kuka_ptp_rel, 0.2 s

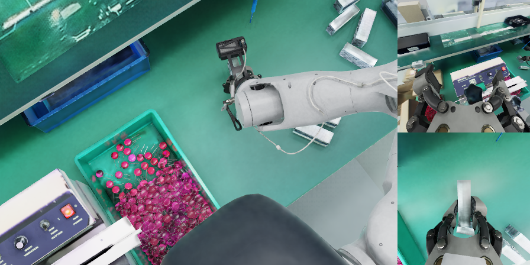R joints -8 -34 -22 -102 42 55 -11, 458 -311 71, 52 -20 -83, -34 -94 1, 26. L joints 91 -55 -154 -121 1 -29 -79, 355 449 490, 90 -35 -25, -37 -93 0, 121. Camera 181 6 1281, 17 -12 -98, -58 -82 0

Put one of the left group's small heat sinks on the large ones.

R: PTP_REL {A1 7.93, A2 4.07, A3 -9.43, A4 -8.93, A5 25.16, A6 1.14, A7 -22.68}
R: GRIP(0.0)
